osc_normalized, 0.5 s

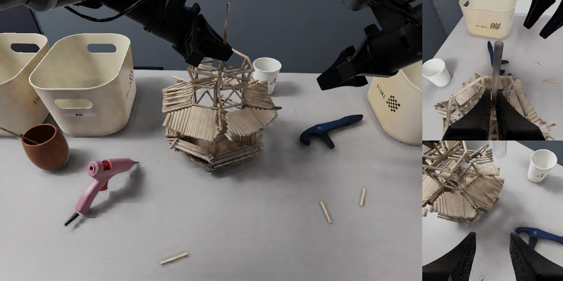R 370 -193 223, 45 46 -77, 64 -77 -9, 40. L 425 -17 235, 19 -81 -55, -98 -20 -5, 4. Camera -18 -2 463, 71 0 -71, 2 -100 1

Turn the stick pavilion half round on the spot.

[0.000, 0.000, 0.000, 0.000, 0.000, 0.000, 0.19, 0.005, 0.000, -0.098, -0.003, 0.000, -0.028, 1.00]
